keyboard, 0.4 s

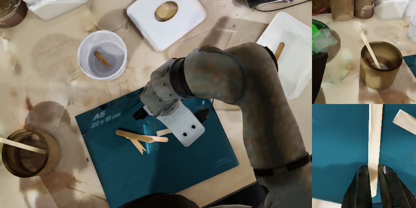R -38 842 86, 1 100 -1, -77 0 -64, 7. L -320 674 -124, -9 25 96, 99 -3 10, 82. Camera 856, -7 99 11, 100 7 0

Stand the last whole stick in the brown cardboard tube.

R> a3 r34 s2 x7
